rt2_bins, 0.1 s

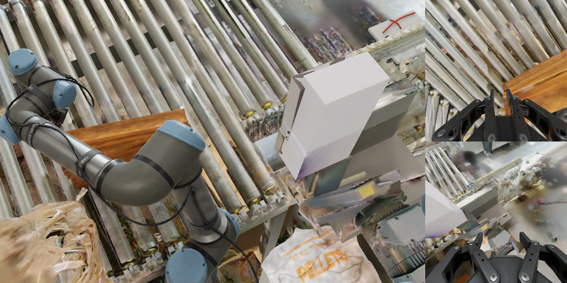R 370 -374 415, 49 -1 -87, -1 -100 1, 87. L 385 795 256, 1 -1 -100, -7 -100 1, 32. Camera -383 172 1640, 49 7 -87, 15 -99 0

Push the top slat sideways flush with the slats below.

0 128 128 128 128 128 128 1 129 126 126 128 128 136 162
